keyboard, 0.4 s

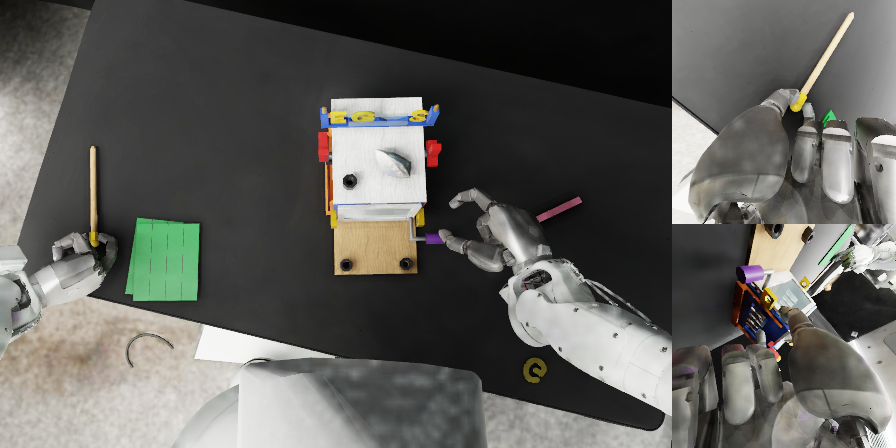R 192 904 143, -68 69 25, -37 -3 -93, 39, tips -49 -71 199, -46 -120 199, -24 -78 96, -5 -82 91, 16 -87 80. L -442 1001 127, -5 60 80, 100 -2 8, 15, tips -42 83 194, -42 105 194, -25 77 99, -5 79 94, 14 83 85. Camera 1012, 0 99 15, 100 0 0

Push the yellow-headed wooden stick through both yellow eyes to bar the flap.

R> z3 L> x15 thumb 1 2 -1 index 0 -1 -1
